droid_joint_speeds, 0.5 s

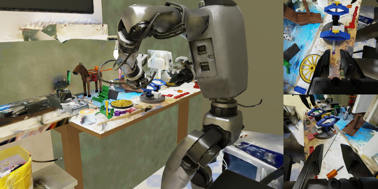R joints -37 -64 88 15 57 -52 27, 208 -101 53, 32 90 -31, 94 -34 -1, 37. L joints -36 97 -63 -26 -51 1 -24, 198 123 79, 21 -69 -69, -96 -28 0, 21. Camera -363 749 302, 64 -71 -29, -74 -67 0

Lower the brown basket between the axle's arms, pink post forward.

[0.00, 0.00, 0.00, 0.00, 0.00, 0.00, 0.00, 0.55, -0.19, -0.05, 0.11, -0.02, -0.14, 0.24, -0.02, 0.66]
